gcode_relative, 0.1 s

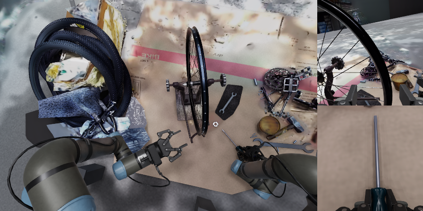R 414 -543 24, 30 46 -84, 77 -63 -7, 24. L 374 -159 466, 64 -74 -19, -77 -63 -14, 62. Camera 350 -158 1227, 19 18 -97, 25 -96 -13

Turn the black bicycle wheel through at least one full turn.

T1 G91 G1 X0.3 Y0.1 Z0.2 A0.0 B0.0 C0.0 S50.3
T2 G91 G1 X0.0 Y0.0 Z0.0 A0.0 B0.0 C0.0 S62.4
